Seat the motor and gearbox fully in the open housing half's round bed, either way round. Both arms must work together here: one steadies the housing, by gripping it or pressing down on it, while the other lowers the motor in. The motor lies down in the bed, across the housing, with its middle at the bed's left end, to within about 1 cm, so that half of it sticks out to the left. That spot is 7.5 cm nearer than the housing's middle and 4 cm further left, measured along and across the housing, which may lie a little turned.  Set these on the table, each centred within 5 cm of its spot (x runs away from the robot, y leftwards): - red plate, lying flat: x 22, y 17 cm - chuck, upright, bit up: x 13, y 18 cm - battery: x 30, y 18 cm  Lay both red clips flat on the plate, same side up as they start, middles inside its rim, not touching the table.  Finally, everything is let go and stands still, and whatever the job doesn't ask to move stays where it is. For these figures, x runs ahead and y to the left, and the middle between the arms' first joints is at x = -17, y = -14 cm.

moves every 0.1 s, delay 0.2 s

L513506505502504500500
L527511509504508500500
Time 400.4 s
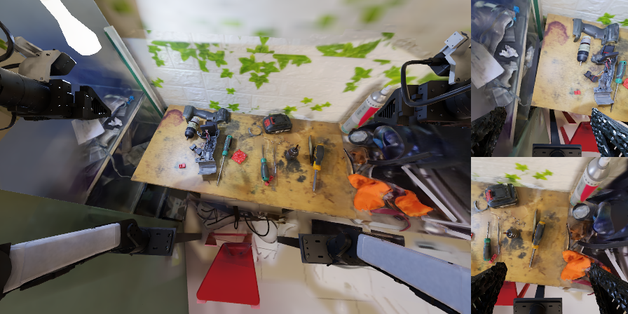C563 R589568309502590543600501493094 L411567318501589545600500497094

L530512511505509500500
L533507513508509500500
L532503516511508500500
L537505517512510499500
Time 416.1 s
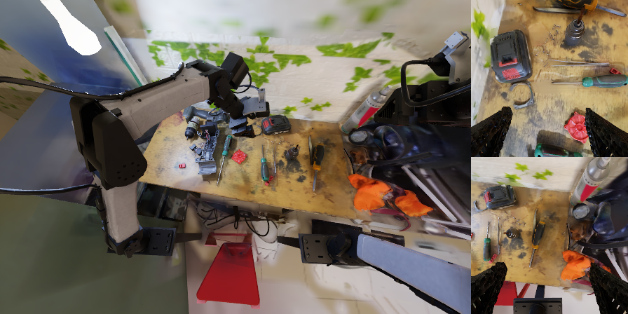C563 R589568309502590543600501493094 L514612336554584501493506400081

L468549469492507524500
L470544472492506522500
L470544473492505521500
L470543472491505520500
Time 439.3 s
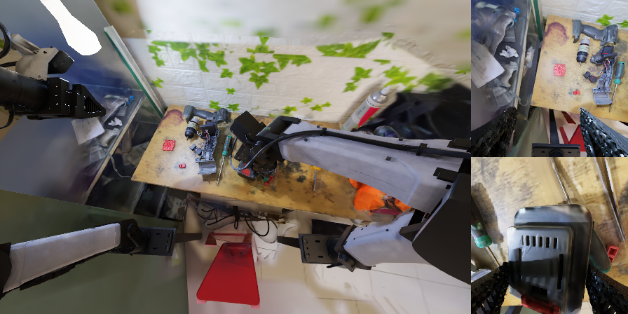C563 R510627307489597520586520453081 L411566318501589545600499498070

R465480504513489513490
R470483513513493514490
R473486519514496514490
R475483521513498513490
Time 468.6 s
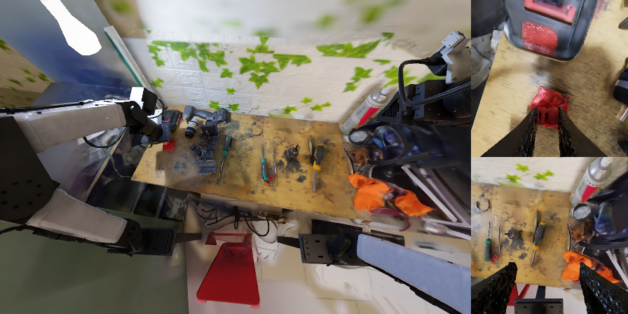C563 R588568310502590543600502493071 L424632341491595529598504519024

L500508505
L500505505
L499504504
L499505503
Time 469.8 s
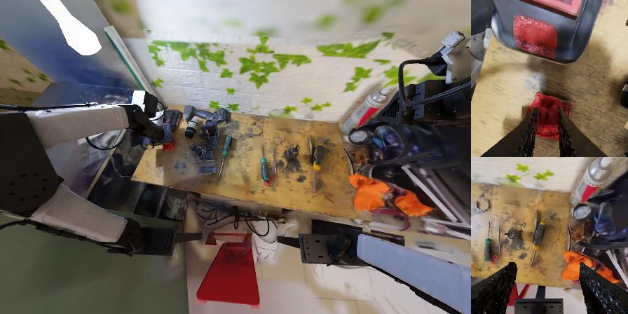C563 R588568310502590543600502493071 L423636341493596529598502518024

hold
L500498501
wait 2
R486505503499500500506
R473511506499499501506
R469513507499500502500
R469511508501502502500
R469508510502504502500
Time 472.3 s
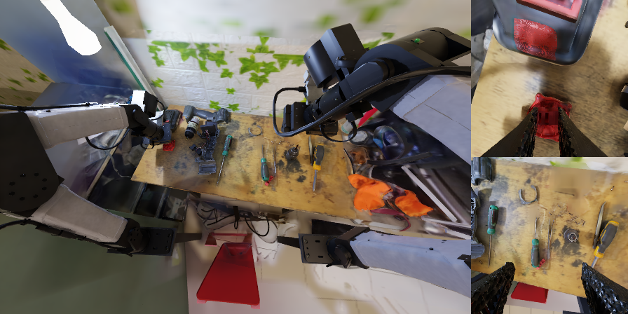C563 R538590319490594533599512498076 L423635342493595529598502518024

R461513514501503503500 L499506501500500500521
R469509513501503502500 L499506501
R468506515502503503500 L499496500
R465502517504503504500 L499485500500501501500
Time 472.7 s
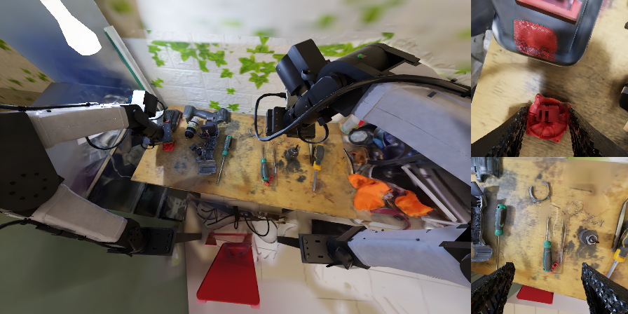C563 R528597320489595529599513497076 L423636342493595529598501518047

R458503518504502505500 L499475500
R466503515504502504500 L499475498
R466504515503502504500 L503472495502505501500
R463503516503502505500 L507469493505509501500
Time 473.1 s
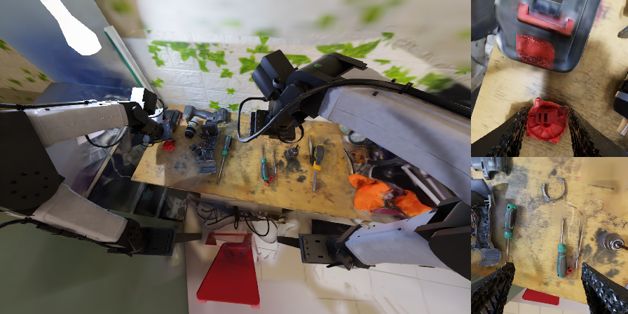C563 R518601322487595529599515497076 L424632345493595531598501518047

R456505518503502505500 L511463495509512501500
R464505514502502504500 L510469496508510501500
R464506513502502504500 L517477497507511501510
R462505513501502505500 L525485498507513501510
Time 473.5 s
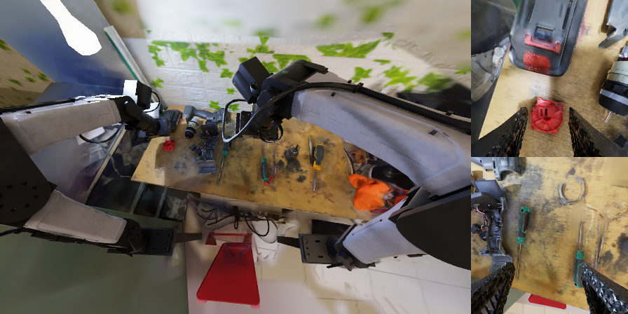C563 R507605325485595528598517497076 L424624346494592539599501513047

R455507515501501506500 L532485501509515500505
R463506511501501505500 L526485501509512500500
R463508509500501505500 L527486504511511499500
R461507509500501505500 L529489506512512498500
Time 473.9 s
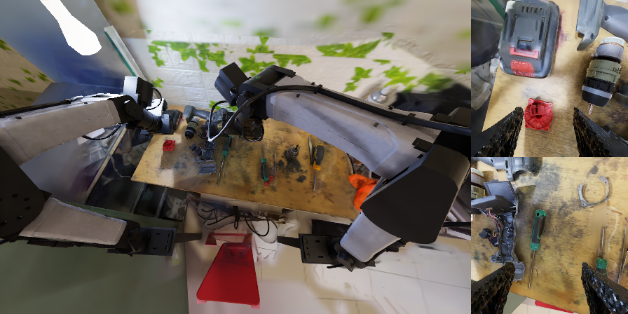C563 R497609328483594528598519496076 L430621346497590543600502502057

R457507511500500506500 L531491507513513498500
R462509508499500505500 L529490507512512498500
R468508505499500504500 L525491507512510498500
R473505505499500504500 L522493506512509497500
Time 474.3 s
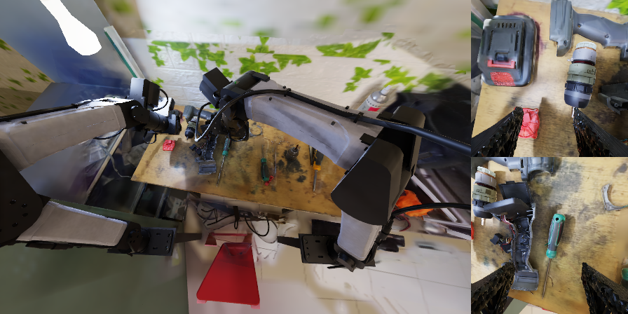C563 R487613331480594528598522496076 L437621348502587550600502493057

R475503504499500504500 L519497504510509497500
R479503502499500503500 L517496503509508497500
R482504500 L516494503509508498500
R484504499 L516495502508507498500
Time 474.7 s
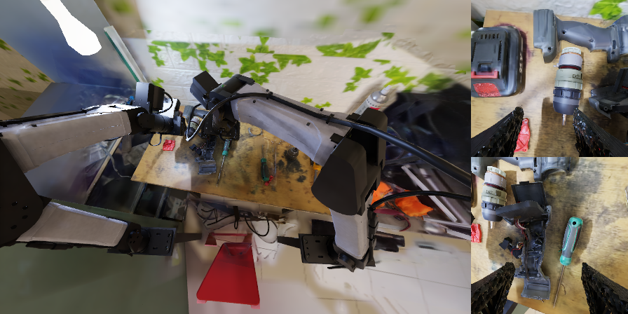C563 R481614333478593528597524496076 L440622350506583555599502487057

R485504499498500502500 L516496501507507498500
R486505499 L515497501507507498500
R487506498 L515498501506506498500
R489505497 L513498499505506498500
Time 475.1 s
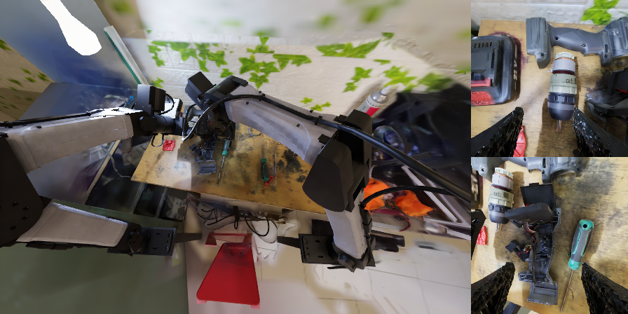C563 R477615334477593528597526496076 L442622351509580559599502483057

R492504496 L512498498504505498500
R494502495 L510499497503504499500
R495502496 L509499496502504499500
R496503495 L509499496502504499500
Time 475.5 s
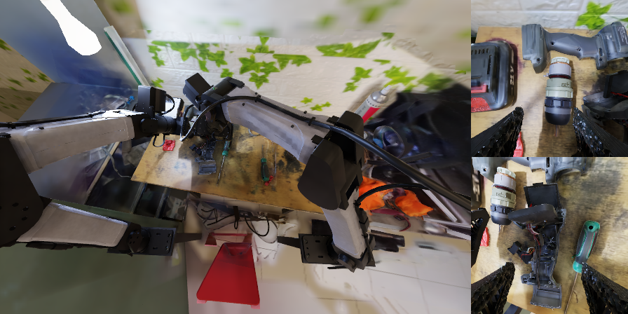C563 R476616334476593529596526496076 L443622352510579561598501482057

R496503495 L509499496502503499500
R497503495 L507498497502503499500
R498502496 L505496499
R500502497 L502494501
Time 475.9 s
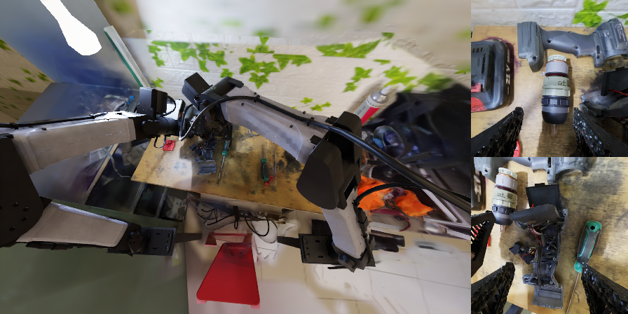C563 R475616334476593528596526496076 L445624351512579560598501479057

L500494501
L500495500
L500497500
hold
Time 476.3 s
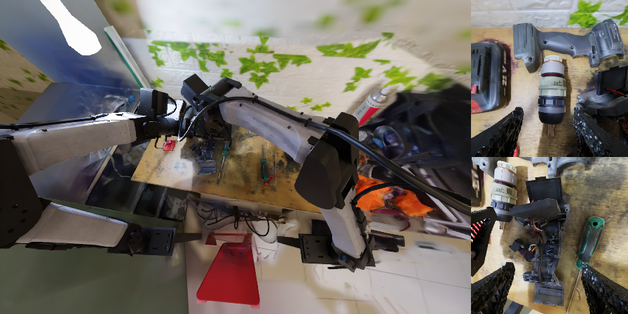C563 R475616333476593526596526495076 L446622351513578562598501478057

hold
hold
L501512499
L502521499
L503527499
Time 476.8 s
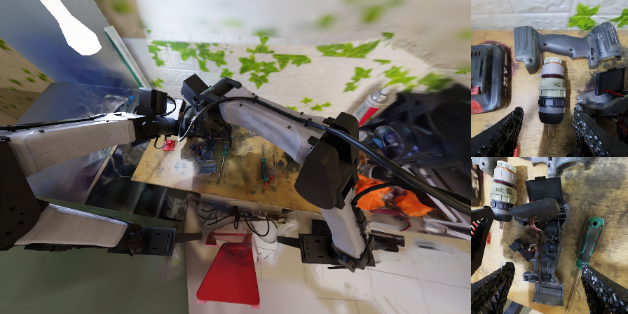C563 R475616333476593526596526495076 L446622351513577562598501478057

L503523501
L501524503
L500524503
L499525502
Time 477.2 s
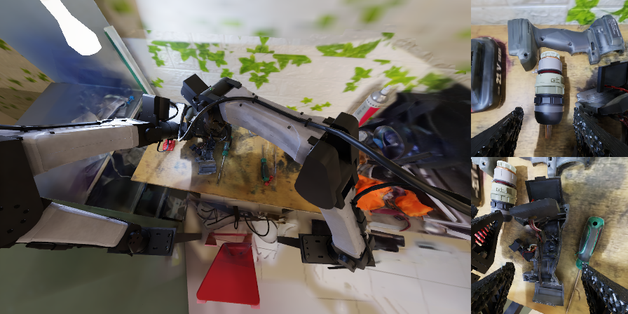C563 R475616333476593526596526495076 L447626350514576563597501477057

L499525501497498501500
L499523501498498501500
L498522501
L498522500498498501500
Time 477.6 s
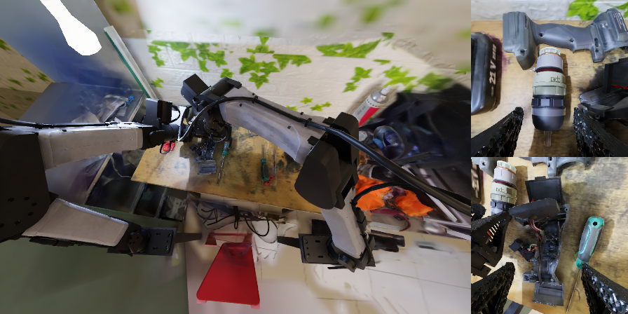C563 R475616333476593526596526495076 L447630351514576563597501477057

L497522500497498501500
L497519500497498501500
L497517500497498501500
L497515499497498501500
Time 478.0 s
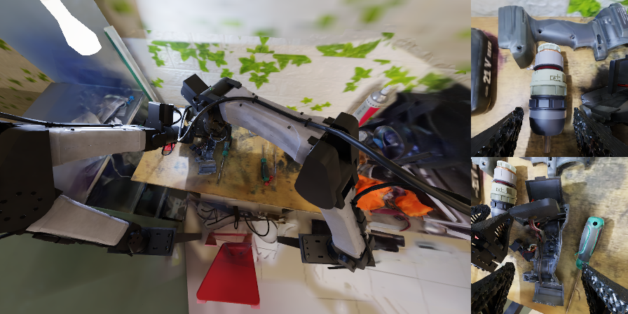C563 R475616333476593526596526495076 L447632351514576564597501477057

L497515499497498501500
L497516498496498501500
L497516498496498501500
L497514498496498501500
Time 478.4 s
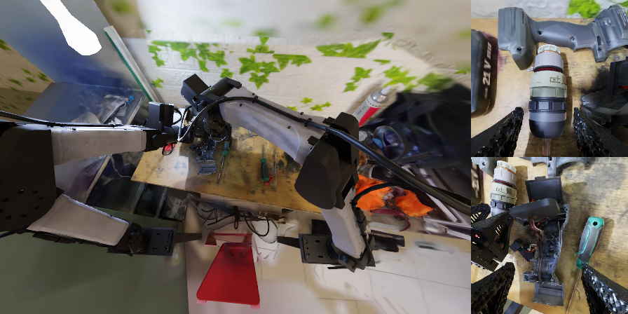C563 R475616333476593526596526495076 L447633351514575564597501477057

L497507499
L498502500
hold
hold
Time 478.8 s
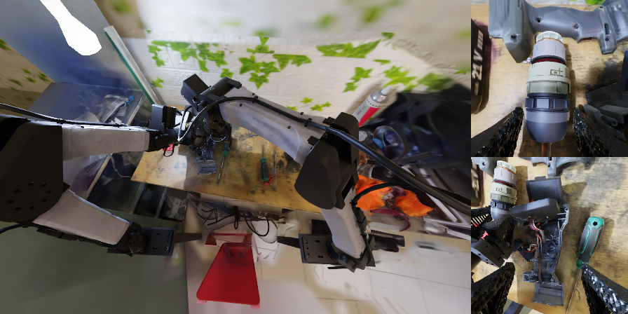C563 R475616333476593526596526495076 L447636351514577562597500478057

L498500500500499501460
L498500500500500501460
L499500500500500501460
L499500500500500501460
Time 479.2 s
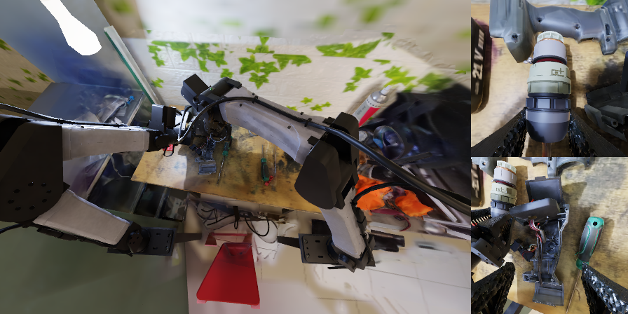C563 R475616333476593526596526495076 L447636351514577562598500478042

L499500500500500501460
L499485500
L499471500
L498456499
L498443498
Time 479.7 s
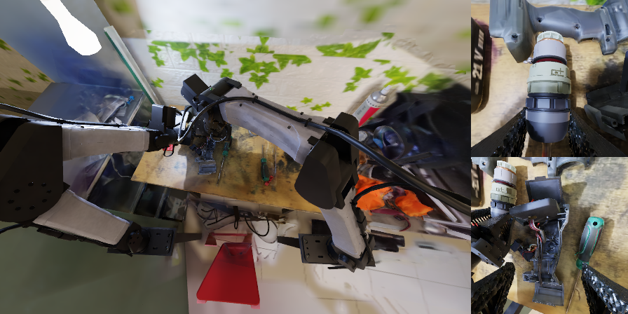C563 R475616333476593526596526495076 L447636351513578561598500478043

L499431502504501499490
L496427500508506497490
L491425497512510496490
L489429490512514495490
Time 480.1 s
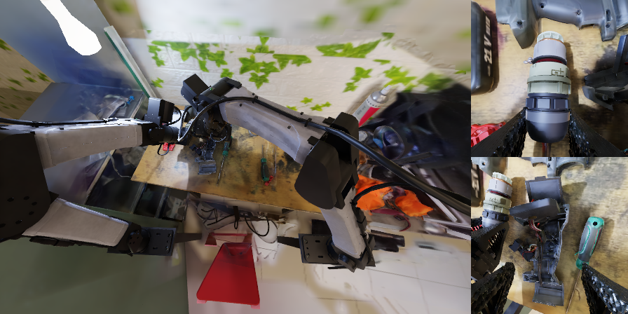C563 R475616333476593526596526495076 L445629345510584553598502478043

L485442483511518495490
L486455475509522496490
L492466474508523496490
L494474469507527496490
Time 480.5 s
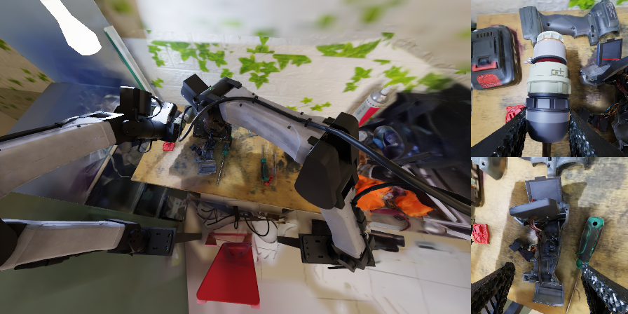C563 R475616333476593526596526495076 L437616339517582555595501469043

L496475467508530495490
L501474477509525494490
L504473477510527494490
L507474476511530493490
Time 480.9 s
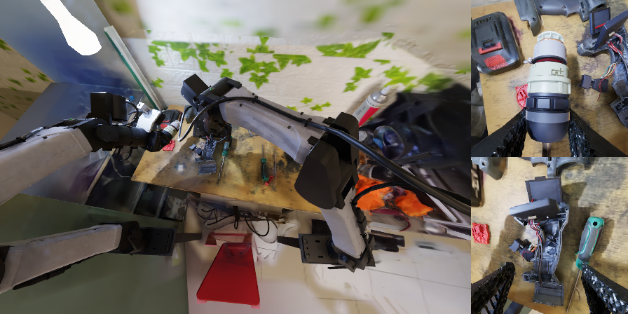C563 R475616333476593526596526495076 L430616329525584548589500454043

L506475471510533492490
L505476469510534493490
L511476469509536492490
L515475471509537491490
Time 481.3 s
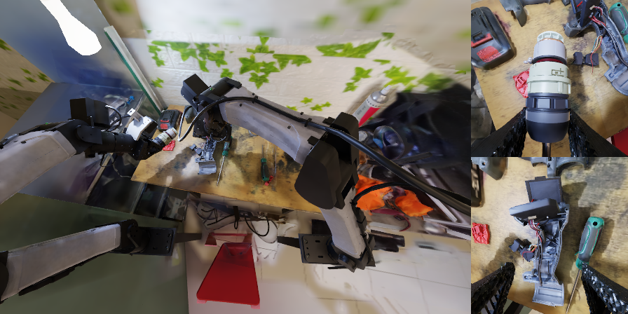C563 R475616333476593526596526495076 L426616321536584541577499436043

R498508502 L519473475509536490490
R496516504 L520474478509535489490
R494523506 L525476479508534488490
R493529506 L529477479506532488490
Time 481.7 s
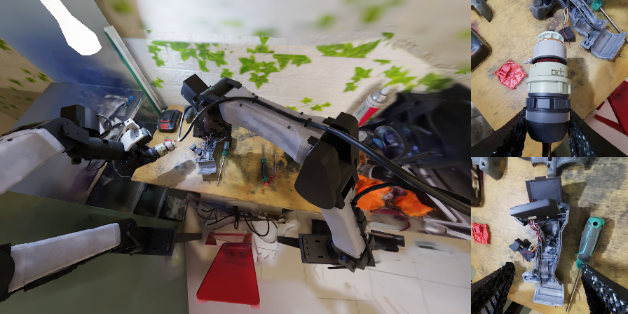C563 R474617333476593527596526496076 L425616313546584529554500416043

R494529506 L542479482505531487490
R495528506 L552481485504530487490
R496524505 L560485490503526486490
R497520504 L558487494501519486490
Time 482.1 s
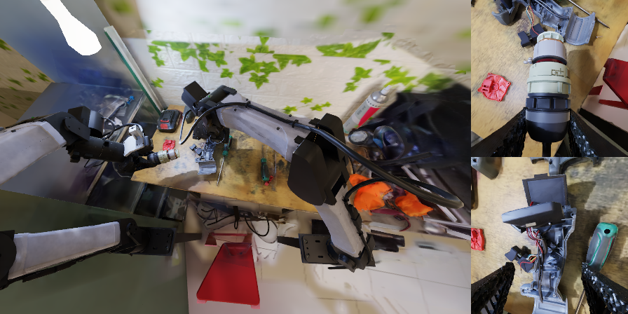C563 R472624336476593527596526496076 L430617308552584516527502404043

R498517502 L551488498501512486490
R498514502 L544488503501507486490
R499512501 L533486503501503486490
R500513501 L528489501500501486490
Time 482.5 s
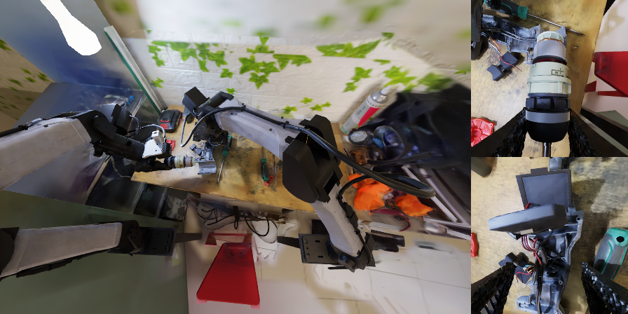C563 R470628337476593527596527496076 L443619307554584505507502400043

R500512500 L525491500499500486490
R499512501 L526494498498500487490
R499512500 L526495496498501487490
R500512500 L525493495498501487490
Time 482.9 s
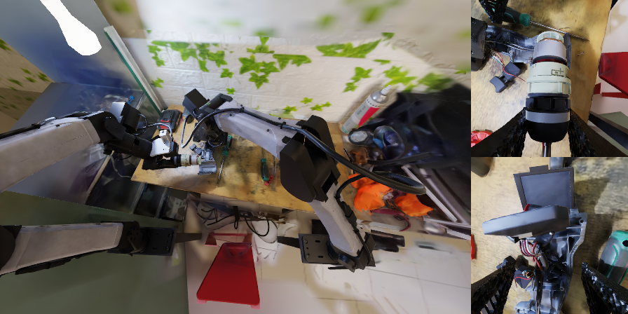C563 R470630337475593527596527496076 L446621309555583506507503400043

R500510501 L523492496498501487490
R500509501 L522492497498501487490
R499509501 L523493497498501487490
R499509500 L521491495498501487490
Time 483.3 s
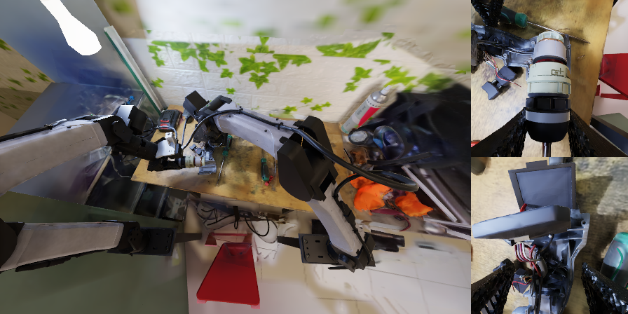C563 R470631338476593527596526496076 L448624309555583505507502400043

R500507500 L520489494498501487490
R500505500 L518486494498501487490
R500503500 L518485494498501487490
R500503500 L518485494498501487490
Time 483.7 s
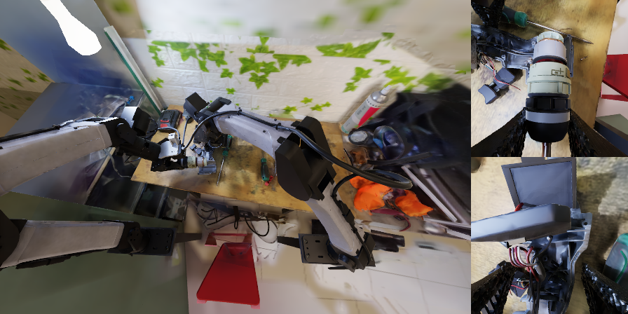C563 R470633338476593526596526495076 L449625309555583506507502400043

R501503500 L517485493498502487490
R501504499 L517486493499502488490
R501504499 L514487494499502489490
R501504498 L512488495499501491490
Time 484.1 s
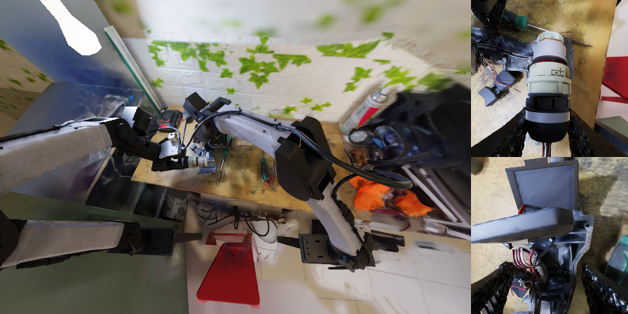C563 R469633338475593527596527496076 L451624309558582505507501400043

R502504498 L509489497500501493490
R502504499 L507491499501501495490
R501502499 L504493500501500496490
L502495500
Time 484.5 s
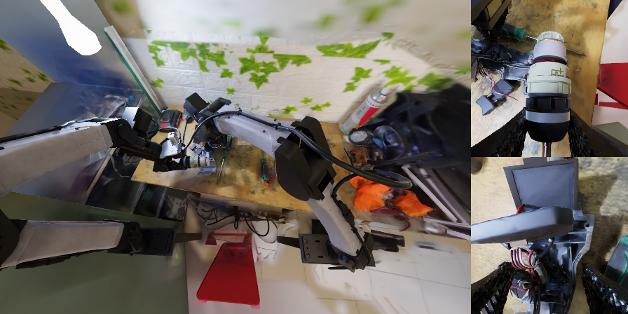C563 R470633338476593527596526495076 L453623308563578504506500400043

L500497500
hold
hold
hold
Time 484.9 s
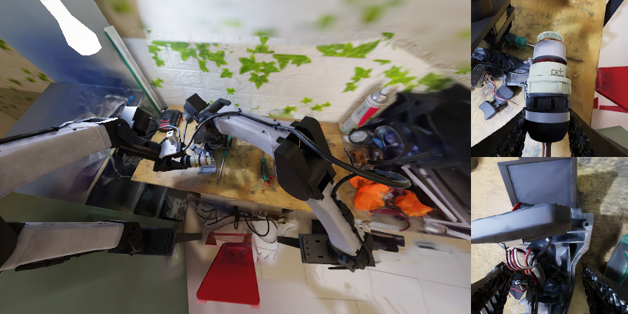C563 R470634338476593527596526495076 L454621308565576504506501400043

hold
R500499500500499500460
R500499500500499500460
R500499500500499500475
R501500500500499500486
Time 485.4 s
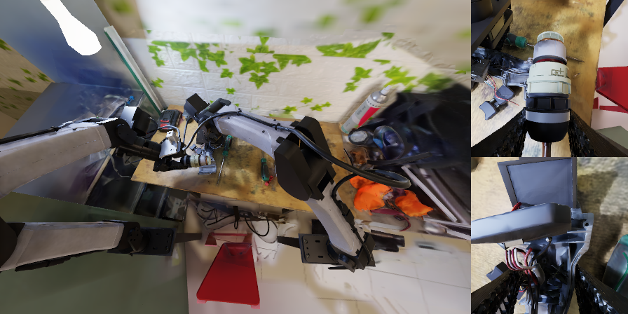C563 R469634338476593526596526496047 L454621308565576504506500400043

R501500500500499500486
R501500500500500500486
R501501500
R501503500
R501503500
R501503500
R501503500
R501503500
R501503500
R501503500
R501503500
R501503500
R501503500
R501503500
R501503500
R501503500
R501502500
R501503500 L500509500
R501503500 L499519500
R501503500 L499525501
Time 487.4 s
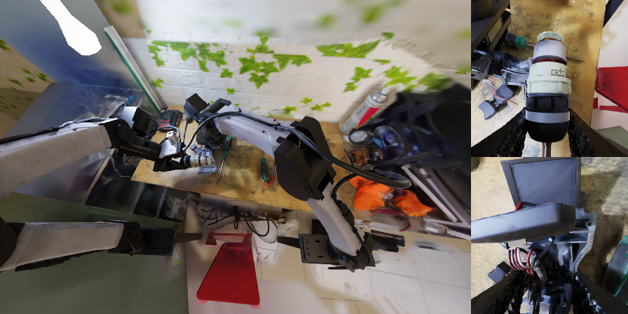C563 R469634338476593526596526496047 L454622308565576504506500400043

R501503500 L499525505
R501503500 L499523509
R501503500 L499517510
R501503500 L499515509
